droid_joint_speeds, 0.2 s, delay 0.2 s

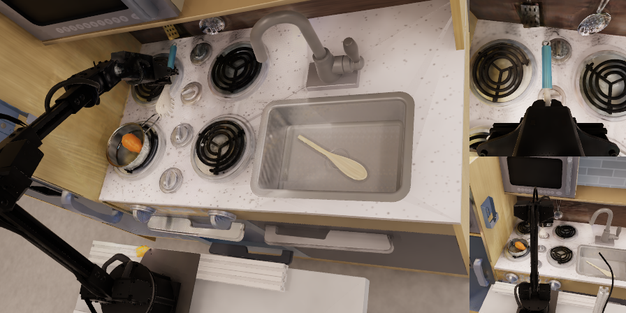R joints 7 17 16 5 29 -4, 398 51 157, 45 8 -89, 13 -99 -2, 9. Camera -7 -500 767, 32 49 -81, 17 -87 -46

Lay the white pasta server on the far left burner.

[0.42, 0.58, -0.61, -0.72, 0.09, 1.23, 1.00]
